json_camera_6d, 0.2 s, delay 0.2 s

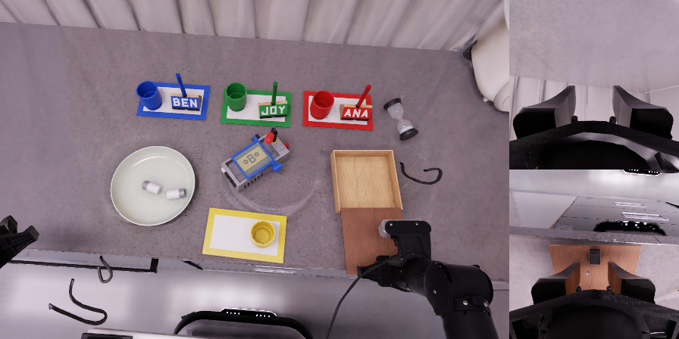R 268 197 652, 0 19 98, -100 0 0, 35. L -449 104 568, -33 -42 85, -91 39 -16, 39. Camera 762, 1 -35 -94
{"right": {"position": [0.268, 0.197, 0.652], "rotation": [0.002, 0.982, -0.188, -1.000, 0.001, -0.003], "gripper": 0.035}, "left": {"position": [-0.449, 0.104, 0.568], "rotation": [0.266, 0.817, 0.511, -0.906, 0.393, -0.157], "gripper": 0.039}}

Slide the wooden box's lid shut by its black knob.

{"right": {"position": [0.267, 0.197, 0.659], "rotation": [0.002, 0.984, -0.180, -1.000, 0.000, -0.008], "gripper": 0.036}, "left": {"position": [-0.450, 0.103, 0.567], "rotation": [0.262, 0.819, 0.511, -0.906, 0.391, -0.163], "gripper": 0.040}}
